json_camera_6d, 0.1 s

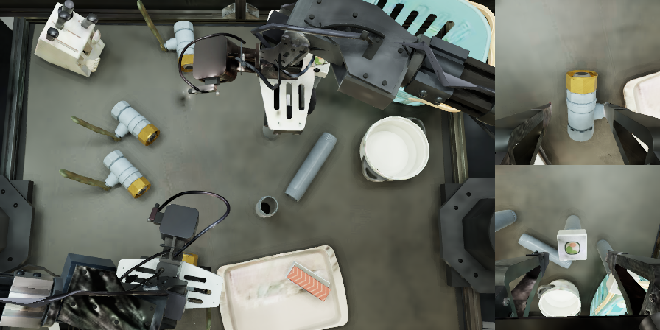R 50 -100 567, -4 13 99, 1 -99 13, 65. L -117 183 650, -2 8 100, 99 17 1, 54. Camera 734, 2 -15 -99
{"right": {"position": [0.050, -0.100, 0.567], "rotation": [-0.999, -0.018, -0.034, 0.014, -0.991, 0.132], "gripper": 0.065}, "left": {"position": [-0.117, 0.183, 0.650], "rotation": [0.165, -0.983, 0.081, 0.986, 0.166, 0.007], "gripper": 0.054}}

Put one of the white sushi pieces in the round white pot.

{"right": {"position": [0.047, -0.093, 0.585], "rotation": [-1.000, -0.006, -0.012, 0.005, -0.990, 0.139], "gripper": 0.065}, "left": {"position": [-0.117, 0.183, 0.650], "rotation": [0.165, -0.983, 0.081, 0.986, 0.166, 0.007], "gripper": 0.053}}
